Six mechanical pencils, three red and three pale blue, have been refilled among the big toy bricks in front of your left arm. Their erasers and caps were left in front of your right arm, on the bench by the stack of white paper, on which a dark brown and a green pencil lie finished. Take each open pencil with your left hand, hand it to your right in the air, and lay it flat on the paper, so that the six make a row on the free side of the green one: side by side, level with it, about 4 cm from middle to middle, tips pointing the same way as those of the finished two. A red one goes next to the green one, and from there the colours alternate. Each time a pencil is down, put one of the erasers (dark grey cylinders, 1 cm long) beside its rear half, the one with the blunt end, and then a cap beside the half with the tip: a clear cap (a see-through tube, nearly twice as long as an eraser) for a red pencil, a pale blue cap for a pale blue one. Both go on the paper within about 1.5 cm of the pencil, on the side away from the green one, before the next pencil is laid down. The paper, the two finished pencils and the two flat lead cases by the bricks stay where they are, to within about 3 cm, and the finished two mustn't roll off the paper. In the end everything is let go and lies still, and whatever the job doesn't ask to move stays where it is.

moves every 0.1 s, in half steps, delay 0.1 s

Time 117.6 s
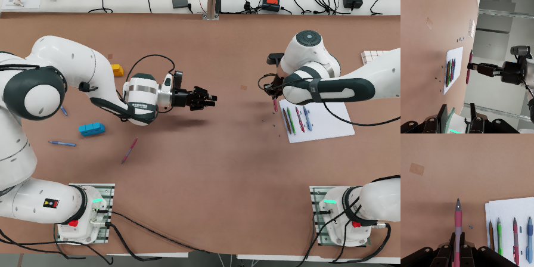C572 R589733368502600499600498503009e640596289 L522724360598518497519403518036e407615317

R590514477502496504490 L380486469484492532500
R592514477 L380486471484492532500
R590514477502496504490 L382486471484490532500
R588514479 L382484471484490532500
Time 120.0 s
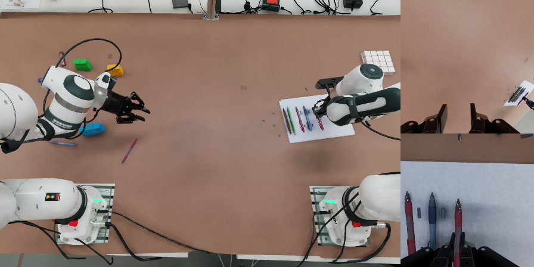C572 R642754355500600500599500514009e651595289 L454723344568573496559449562036e396590264

R498520512 L468486500504494508500
R498518512 L472486500504494506500
R496518512 L476486504504496504500
R496516514 L480486504506496504500
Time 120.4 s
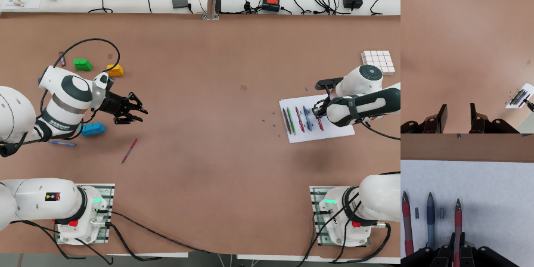C572 R643755355500600500599500514009e651595290 L452722344566575496559451564036e396590262

R496516514 L482486504506496504500
R496516514 L482486504506496502500
R496516514 L482486504506496502500
R496516514 L484488504504496502500
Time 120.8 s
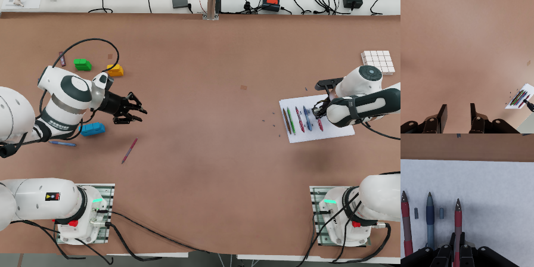C572 R643755355500600500599500513009e652595290 L451722344566575497559451564036e396590261

R496514514 L488490502
R496514514 L494494500
R496514514
R496514512
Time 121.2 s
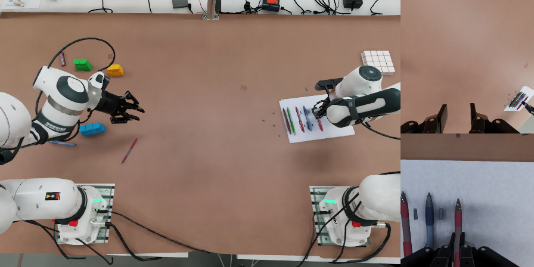C572 R643756356500600500599500513009e652596291 L449720344565576499559450564036e396590258

R496512510 L504504500
R498508506 L504504500
R500504504 L504504502
R500498500 L504504502
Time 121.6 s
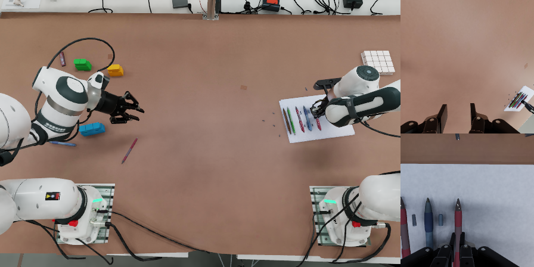C572 R642758357500600500599500512009e652597294 L449720344565576499559450564036e396590257

R500496498 L504504502
R500496496 L504504502
R500496496 L504504502
R502496496 L504504502
R502496496 L504504502
R502496496 L504504502
R502496496 L504502502
R502496496 L504500504
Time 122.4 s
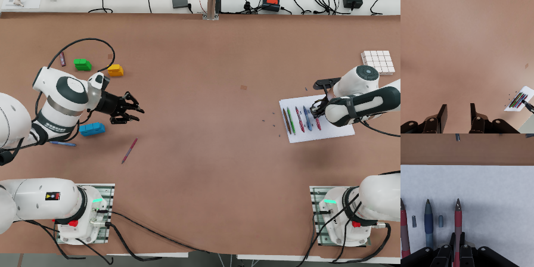C572 R642758357500600500599500512009e652597294 L449721344565576499559450564036e396590257

R502496496 L504498504
R502496496 L502498504
R502496496
R502496498
